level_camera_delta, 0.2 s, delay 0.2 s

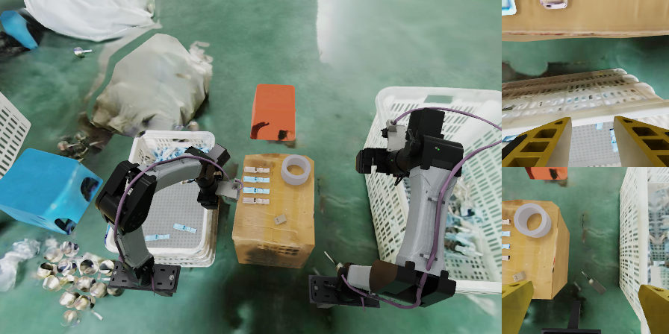R 360 642 404, 3 89 46, 100 1 -7, 94. L -114 912 425, 13 99 -5, -10 -3 -99, 36. Camera 1252, 1 85 53, 100 -1 0

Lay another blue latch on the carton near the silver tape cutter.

R500500500 L450510494502509483507
